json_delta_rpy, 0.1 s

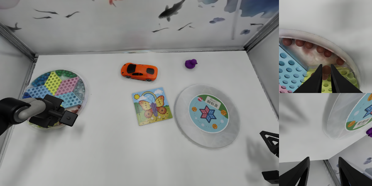R 377 -460 86, 69 7 -72, 39 80 46, 44. L 469 299 41, 1 -1 -100, -94 33 -1, 12. Camera 350 -4 551, 39 -2 -92, -1 -100 1

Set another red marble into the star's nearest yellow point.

{"right": {"grip": 0.50}, "left": {"position": {"x": -1.5, "y": 2.4, "z": 1.4}, "grip": 0.09}}
